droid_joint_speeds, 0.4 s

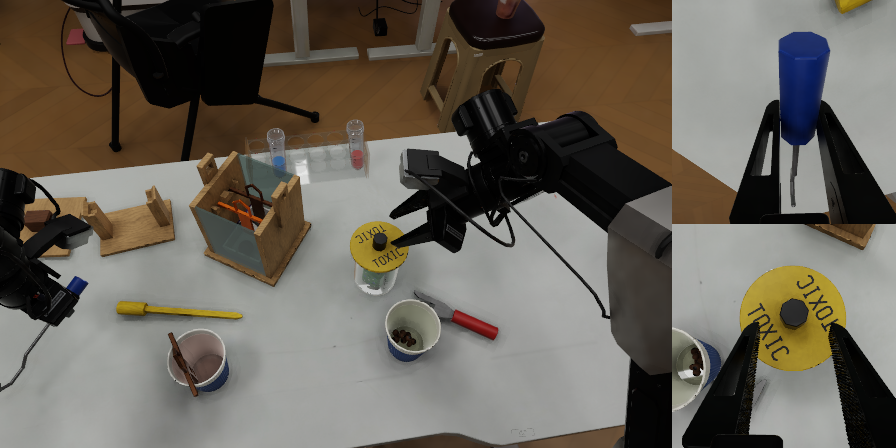R joints 13 125 -110 55 38 -59, 396 -129 158, 13 70 -70, 98 -18 0, 41. L joints 4 127 -109 68 1 41, 384 359 87, 10 1 -99, -60 -80 -7, 20. Camera 74 13 688, 54 -9 -84, -16 -99 0

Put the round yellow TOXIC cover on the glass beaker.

[0.00, 0.00, 0.00, 0.00, 0.00, 0.00, 0.56, -0.01, 0.11, 0.27, -0.03, 0.18, 0.03, 1.00]
